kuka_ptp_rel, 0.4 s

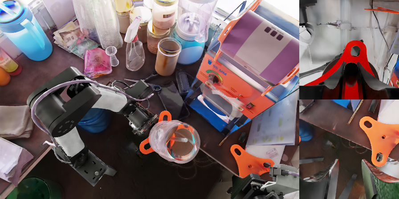R joints -23 56 44 -40 -42 -27, 251 -225 157, 68 44 -59, 41 -89 -18, 38. L joints -9 101 35 -13 69 -104, 222 23 76, -8 -93 -35, 100 -7 -4, 17. Camera 77 -30 798, 30 23 -92, 61 -79 0

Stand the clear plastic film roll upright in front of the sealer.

R: PTP_REL {A1 3.05, A2 -6.57, A3 -1.34, A4 5.43, A5 -5.92, A6 11.65}
R: GRIP(38.1)
L: PTP_REL {A1 -0.08, A2 -0.06, A3 -0.07, A4 0.26, A5 0.09, A6 -0.41}
L: GRIP(0.0)
